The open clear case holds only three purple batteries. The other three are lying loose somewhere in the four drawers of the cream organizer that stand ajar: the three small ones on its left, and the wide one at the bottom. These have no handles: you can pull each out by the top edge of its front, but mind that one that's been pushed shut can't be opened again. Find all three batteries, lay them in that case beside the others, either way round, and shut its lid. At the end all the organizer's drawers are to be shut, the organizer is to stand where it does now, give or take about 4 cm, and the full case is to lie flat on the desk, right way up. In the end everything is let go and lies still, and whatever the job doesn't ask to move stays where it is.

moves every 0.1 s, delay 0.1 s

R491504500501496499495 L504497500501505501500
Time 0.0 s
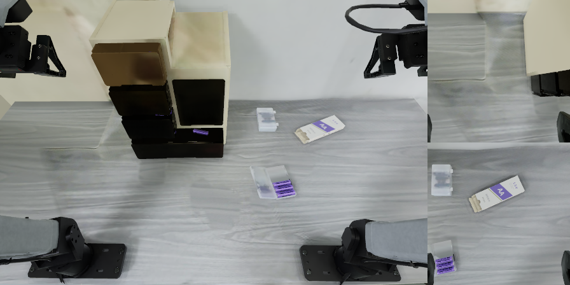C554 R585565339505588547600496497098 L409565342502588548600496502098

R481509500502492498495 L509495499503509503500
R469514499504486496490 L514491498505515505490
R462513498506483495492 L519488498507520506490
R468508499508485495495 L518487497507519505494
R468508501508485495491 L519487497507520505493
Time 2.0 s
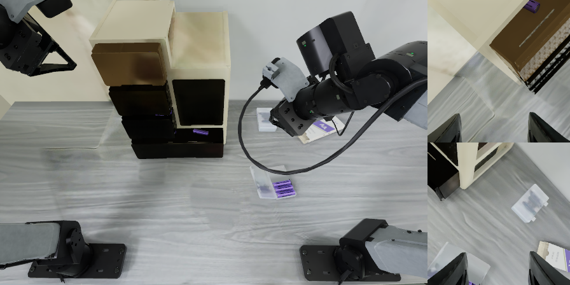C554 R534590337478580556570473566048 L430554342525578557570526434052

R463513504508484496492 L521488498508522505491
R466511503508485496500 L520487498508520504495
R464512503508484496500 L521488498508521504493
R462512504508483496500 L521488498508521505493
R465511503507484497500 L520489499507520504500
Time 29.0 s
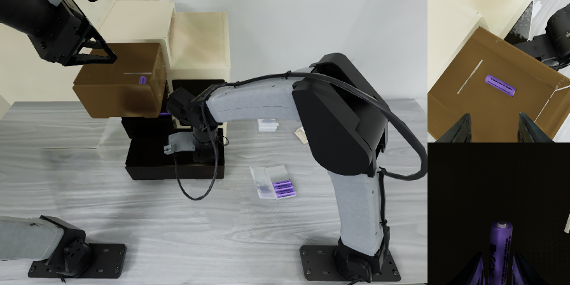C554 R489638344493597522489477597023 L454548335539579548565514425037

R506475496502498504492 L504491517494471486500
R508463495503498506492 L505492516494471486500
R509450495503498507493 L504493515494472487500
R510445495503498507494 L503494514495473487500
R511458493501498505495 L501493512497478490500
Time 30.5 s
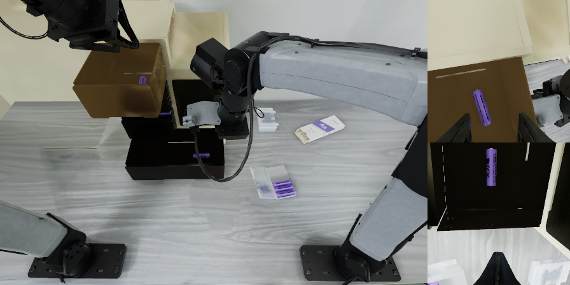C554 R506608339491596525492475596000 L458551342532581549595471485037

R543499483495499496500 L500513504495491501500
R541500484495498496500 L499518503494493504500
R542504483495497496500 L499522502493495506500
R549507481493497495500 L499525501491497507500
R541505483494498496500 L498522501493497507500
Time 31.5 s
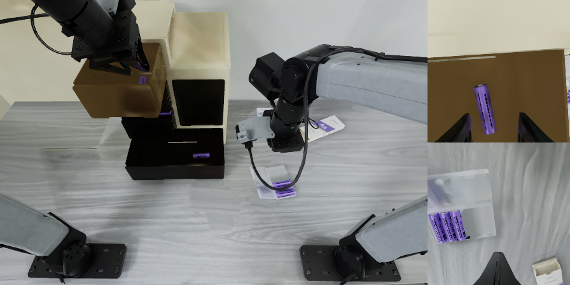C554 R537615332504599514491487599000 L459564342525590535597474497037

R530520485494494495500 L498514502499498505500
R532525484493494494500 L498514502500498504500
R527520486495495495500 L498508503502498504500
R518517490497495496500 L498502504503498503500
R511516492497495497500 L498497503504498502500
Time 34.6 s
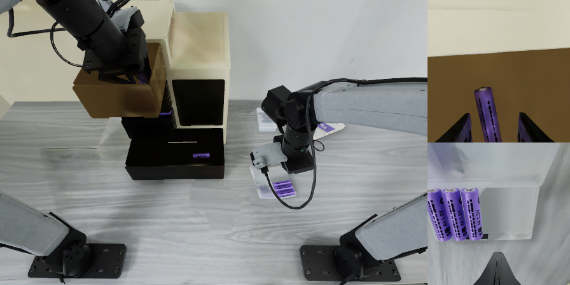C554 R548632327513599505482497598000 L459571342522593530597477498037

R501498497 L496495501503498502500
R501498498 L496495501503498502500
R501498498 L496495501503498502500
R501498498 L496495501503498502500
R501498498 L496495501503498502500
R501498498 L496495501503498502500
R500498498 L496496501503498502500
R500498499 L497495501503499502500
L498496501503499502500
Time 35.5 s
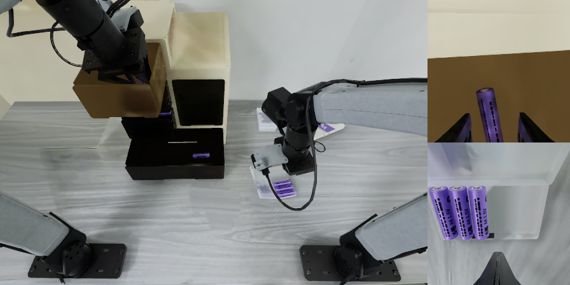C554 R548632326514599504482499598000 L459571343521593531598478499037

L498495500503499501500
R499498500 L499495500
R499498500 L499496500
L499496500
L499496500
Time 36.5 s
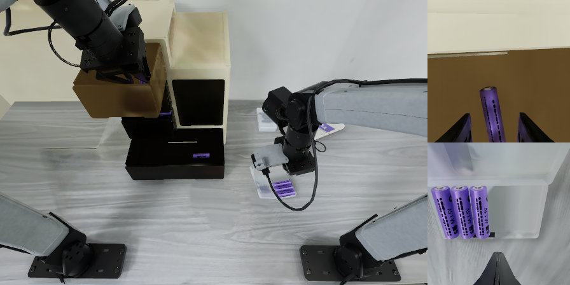C554 R548632326513599504482498598000 L458570342520592533598479499037

hold
hold
R490495502501500501507
R481490503503501503507
R469483506504502505509
R460478510506503506506
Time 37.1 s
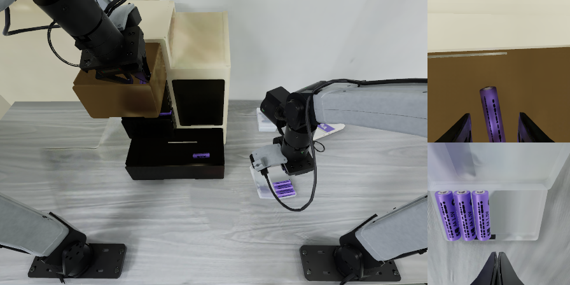C554 R546631326512599505482498598004 L458570343520592534598479499037

R458477511506504507500
R458479510504505506508
R459482509503506506508
R458483510503506505505
R470489507502505504500
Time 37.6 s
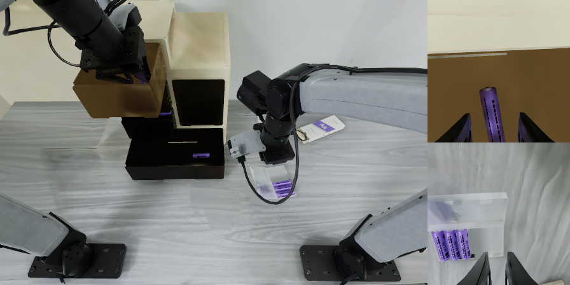C554 R530621329504599513483488598015 L458570343520592534598479499037

R469490508502505504508
R467489510502505504508
R458486513503504506500
R466490511503503505500
R466492511503503505508
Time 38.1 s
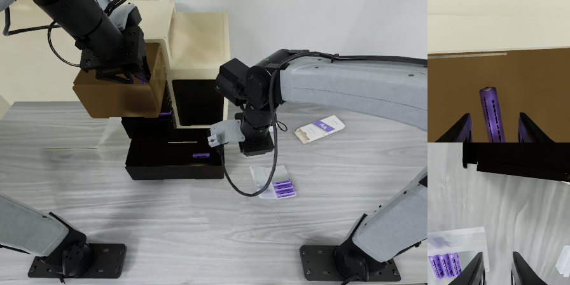C554 R517615333498599517486483598023 L458570343520592534598479499037

R463493513503503505508
R454491517505503507505
R464494514504503506500
R464501515504503507500
R460507518505503509500
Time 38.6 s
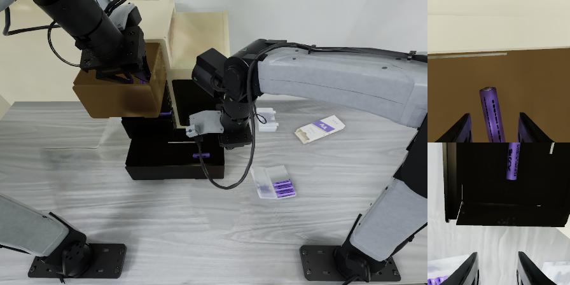C554 R506611336493598520488479597030 L458570343520592534598479499037

R454509520506502510500
R458520518505501509500
R466528517504501507500
R476523514504502506500
R483528510502502503500
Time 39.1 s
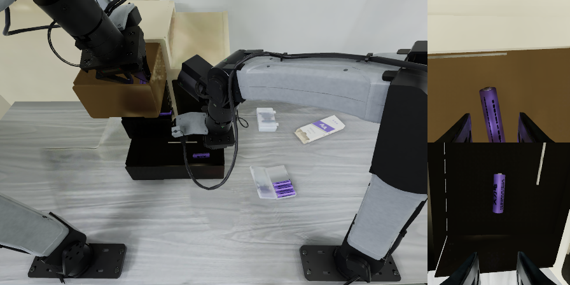C554 R496617340488597523490476597031 L458570343520592534598479499037

R486529508501503501500
R487529507
R488529506500502499500
R490526505500502499500
R489522506501502499500
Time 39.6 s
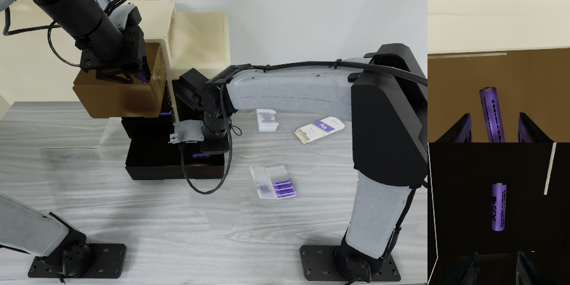C554 R494626341489597522492477597031 L458570343520592534598479499037

R490518506
R490516506502502499500
R491515506502502498500
R491517506502502498500
R491515507502502498500
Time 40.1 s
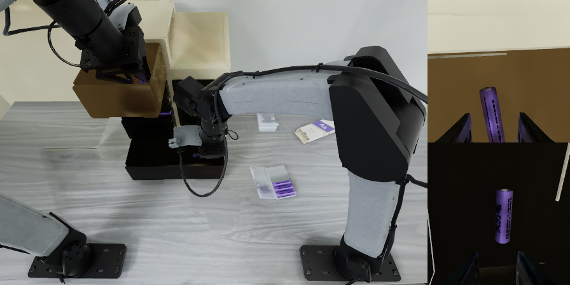C554 R494631341491598520492479597031 L458570343520592534598479499037

R490511508503502499500
R490507509503502500500
R490504508504502501500
R490503508504502501500
R490503508503501501500
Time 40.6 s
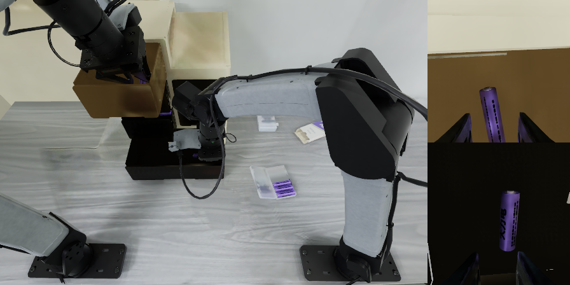C554 R494633341494598519492480598031 L458569343520592534598479499037

R490503507503501501500
R490503508503501501500
R491504507503501501500
R490504507503501501500
R491504507503501501500
R491505507503501501500
R491504507503501501500
R491504507503501501500
R491505507503501501500
R491504507503501501500
R491505507503501501500
R491505507503501501500
R491505507503501501500
R492505507503501501500
R492505506503501501500
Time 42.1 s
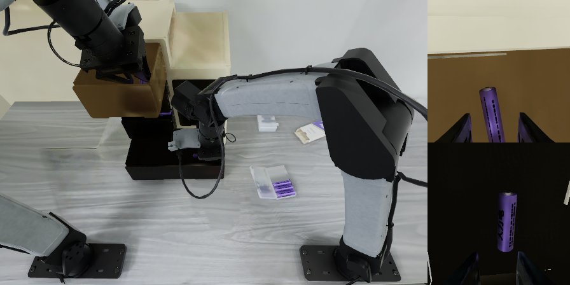C554 R493633341493598520492479598031 L458569343520592534598479499037

R492504506
R493502505
R494503504
R494502505
R494502505
R494502504
R494502504
R494503504
R494503505
R494503505
R494503505
R494502505
R494502505
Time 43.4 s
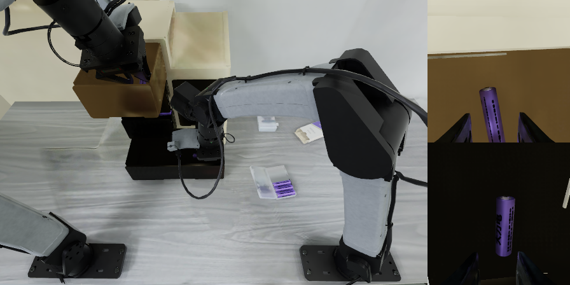C554 R493634342493598521492479597031 L458569343520592534598479499037

R495502504
R496501503
R496501503
R495505504500501499500
R494510504499501498500
R494513504
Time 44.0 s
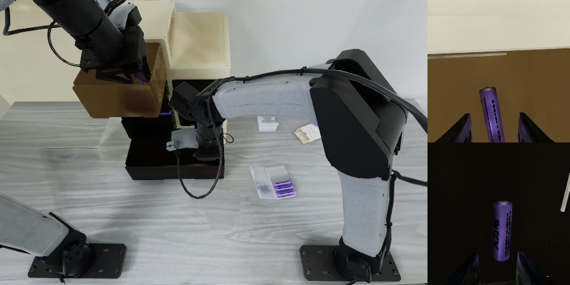C554 R491634342493598521492478597031 L458569343520592534598479499037

R496514503
R498510503
R498508504
R498510503
R498511503
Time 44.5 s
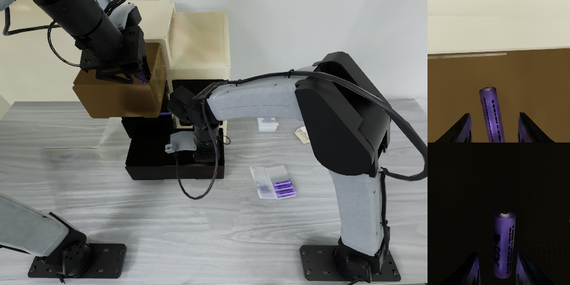C554 R491638343495598520492480598031 L458569343520592534598479499037

R499511503
R501510502
R502507502500502499495
R502504502500502499495
R502504502500501499492
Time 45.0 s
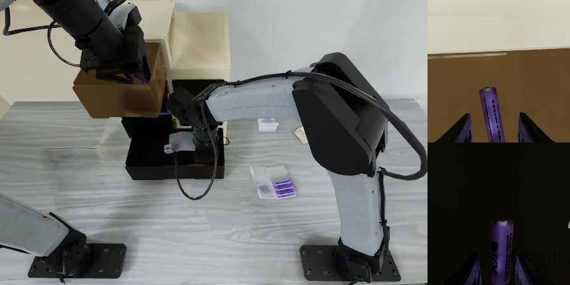C554 R490638343494598520492479597028 L458569343520592534598479499037

R502504502500501499492
R502504502500501499492
R501504502500501499492
R501504503501501499492
R501504503501501499493
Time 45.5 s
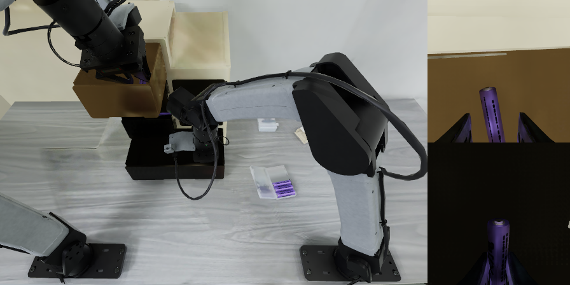C554 R490638343494598520492479597015 L458569343520592534598479499037

R501504503501501499494
R501504502500501499495
R501504502500501500495
R501504502500501500506
R501504502
R502504502
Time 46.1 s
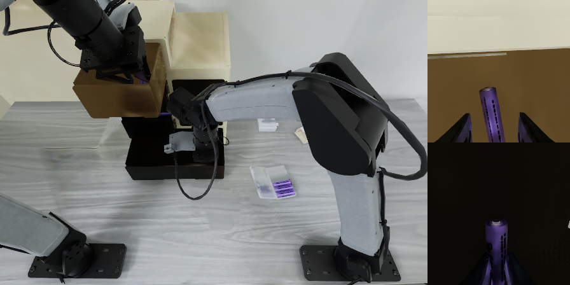C554 R490638343494598520492479597014 L458569343520592534598479499037

R502504501
R502504501
R501504500
R501504500
R501504500
R501504500
R501504501
R501504500
R501504500
R501504500
R501504500
R501504500
R501504500
R501504500
R501496499501500500500
R502488498501500501500
R504478497502499503500
R506467496503499505500
R507453494504498507500
R506439495506497510500
R506428496506496510500
R509426494504496509500
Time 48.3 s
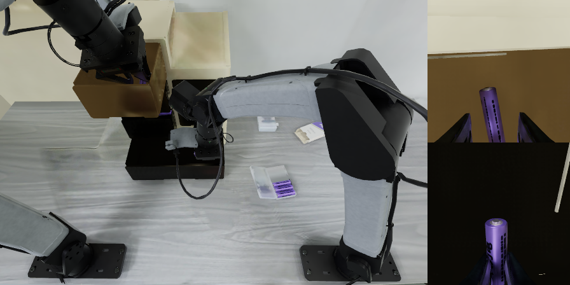C554 R491630342490597524493476597014 L458569343520592534598479499037

R526434488499496502500
R540439484496496497500
R549452482495496495500
R552464481494496495500
R551474480495495495500
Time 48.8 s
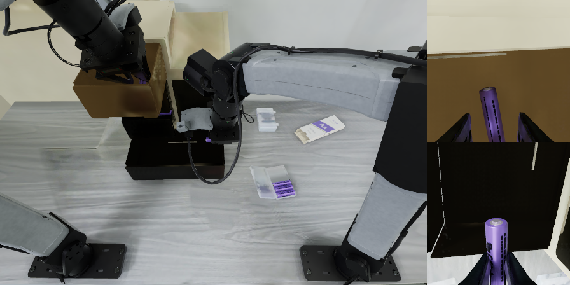C554 R502613340492597522493477597014 L458569343520592534598479499037

R551485479494495495500
R551492478494494495500
R549494480495494496500
R547496481496494497500
R544497482497494498500
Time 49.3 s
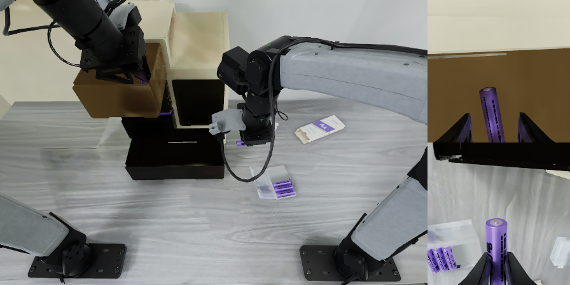C554 R522613336501599515491486599014 L458569343520592534598479499037

R543499483497494498500
R542502484497494498500
R541505485498494497500
R539508486498494497500
R535511487499493496500
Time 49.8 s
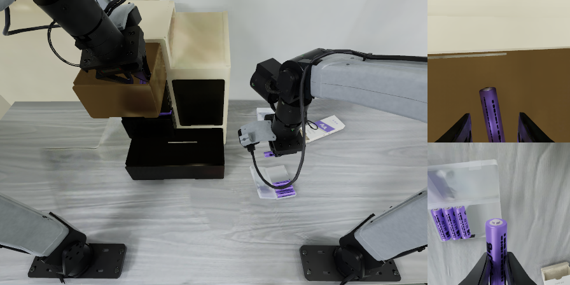C554 R539619331507599507490493599014 L458569343520592534598479499037

R531512489500493496500
R525511491500493497500
R517505494501494498500
R509504497502495499500
R504504497502495499500
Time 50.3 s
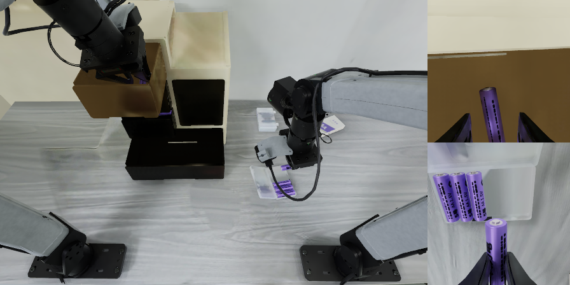C554 R550627327513599503487499599014 L458569343520592534598479499037

R502506495502496499500
R501505495501496499500
R500504496501497499500
R498503496501497500500
R496503496500497500500
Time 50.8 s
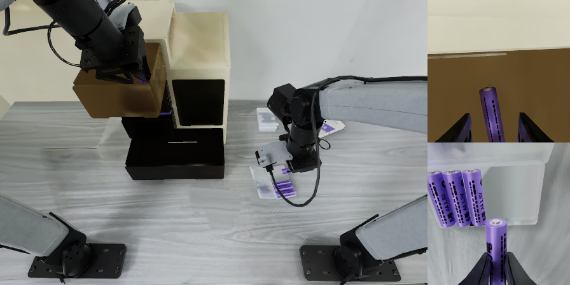C554 R551631327515599504486498599014 L458569343520592534598479499037

R496503495
R496503495
R497500495
R499497495
R499496495
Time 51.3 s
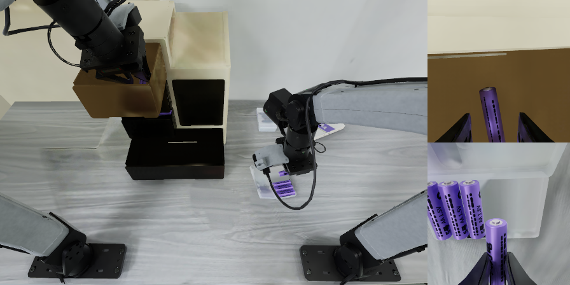C554 R550634327515599504485498599014 L458569343520592534598479499037

R500495495
R500495494
R500495494
R500495494
R500495494
R500495494
R500495494
R501495494
R501495495
R501496496
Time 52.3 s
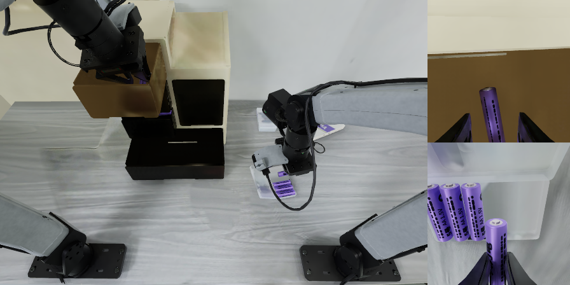C554 R549634327515599504484498599014 L458569343520592534598479499037

R501496497
R501496498
R501496498
R500496498
R500496498
R500496498
R500496498
R501496498
R501497498
R500498499
hold
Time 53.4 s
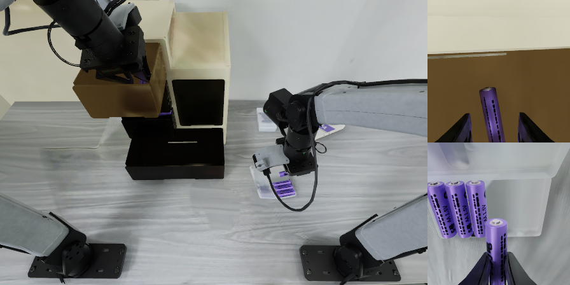C554 R549633326515599504484498599014 L458569343520592534598479499037

hold
R498503499
R496506499
R494510499500498500500
R493512500
R494511502
R494511503
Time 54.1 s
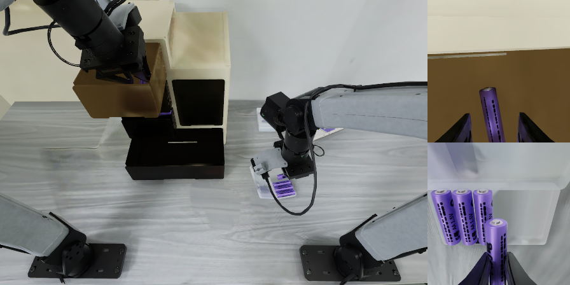C554 R548634325515599504481499598014 L458569343520592534598479499037

R494511503
R495509503
R495508502
R495507502
R495508501
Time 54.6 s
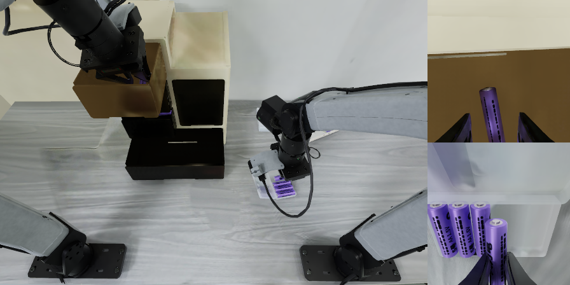C554 R547636325515599505481498598014 L458569343520592534598479499037

R495508501
R497507501
R497506502
R498505502
R498505502
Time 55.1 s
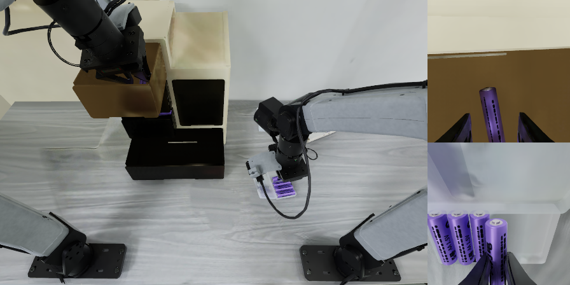C554 R545637325515599505481498598014 L458569343520592534598479499037

R499505502
R499505502
R499505502
R499505502
R499505501
R499504501
R499502501
hold
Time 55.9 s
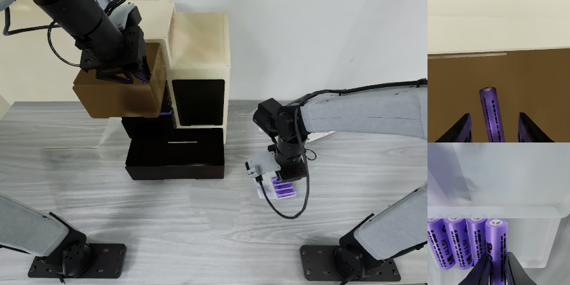C554 R545638325515599505481498598014 L458569343520592534598479499037

hold
hold
hold
hold
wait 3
R500500500500500500514 L501505499500500500495
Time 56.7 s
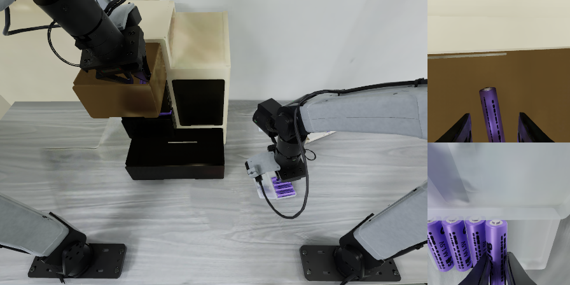C554 R545638325515599505482498598014 L458569343520592534598479499037

R500500500500500500508 L501509497500500500495
L501513497
L500513497
L499509498
L499512497
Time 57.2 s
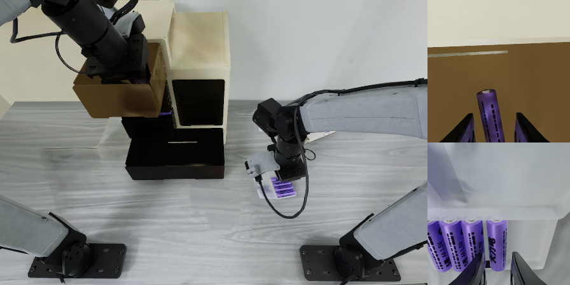C554 R545638326515599505482498598022 L459573342520592534598479499033

L499512497
L499512497
L499510497496500502495
L499508496496500502495
L499508496496500502492
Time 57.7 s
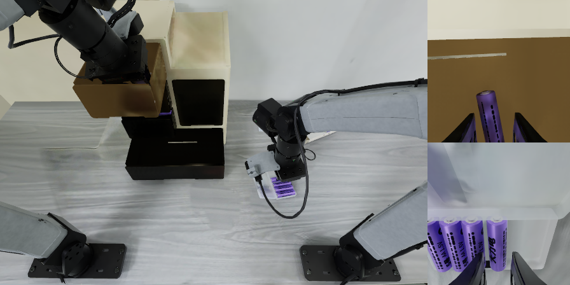C554 R545638326515599505482498598022 L459573343521590537597478498029

L499508496496500502492
L499507496496500502492
L499507496496500501492
L499506496496500501492
L500506496496500501492
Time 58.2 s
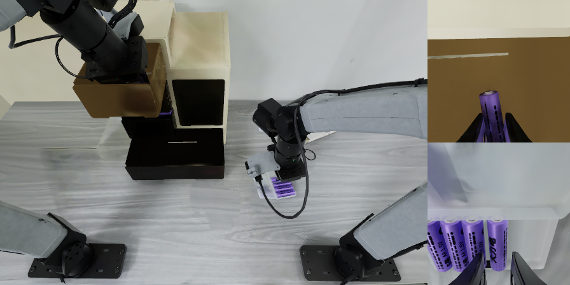C554 R545638325515599505482498598022 L459573343521591537598478499015

L499506496496500501494
L500506496497500501495
L500506496497500501495
R500491500 L500497496496500501506
R500482500 L500489496496501501500
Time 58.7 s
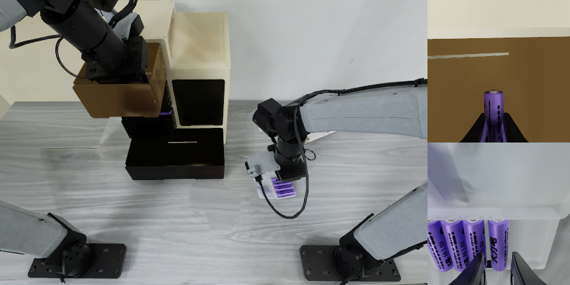C554 R545638325515599505482498598022 L459573343520591537598478499013

R502471500500500501500 L500476496499501500500
R502460504502501503500 L499465496503501497500
R511455505505505506504 L499454495509501494500
R521454504506509508500 L499449496513501492500
R535466502505510508505 L506453498514503492500
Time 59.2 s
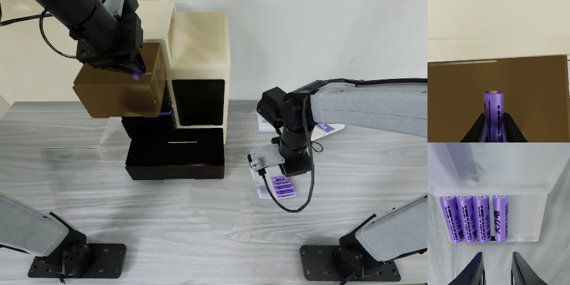C554 R546630325514599504483498599023 L459564343522590539597477498013

R540476502505509508500 L513455498515505492500
R536485503504506506500 L516461498514506493500
R534493501503504506500 L526470500513508495500
R533496501503503506500 L534478504512510497500
R536496502504503507500 L543482507512512498500
